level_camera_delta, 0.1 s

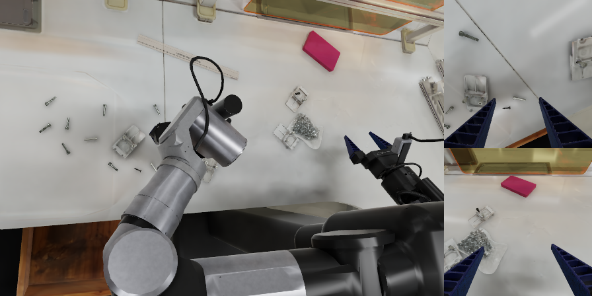R 765 747 130, -15 57 81, 99 3 16, 103. L 180 792 71, 1 100 0, 83 -1 -56, 66. Camera 866, 38 92 9, 93 -38 0

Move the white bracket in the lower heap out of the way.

L445500514500506501501
